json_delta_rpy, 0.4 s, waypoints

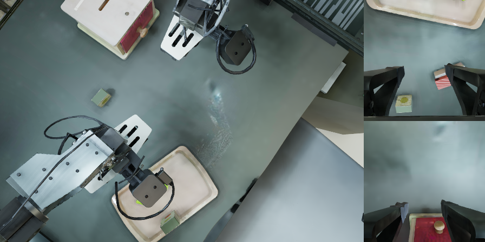R 7 -174 107, 9 1 -100, 1 100 1, 45. L -28 100 101, 0 5 -100, 12 99 5, 55. Camera -127 17 727, 6 -6 -100, -81 -59 -1

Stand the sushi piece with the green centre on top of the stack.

{"right": {"position": {"x": -0.2, "y": -0.1, "z": 0.0}}, "left": {"position": {"x": 126.4, "y": -60.6, "z": -23.7}, "rotation": {"roll": -2.8, "pitch": 0.4, "yaw": 3.3}, "grip": 0.92}}
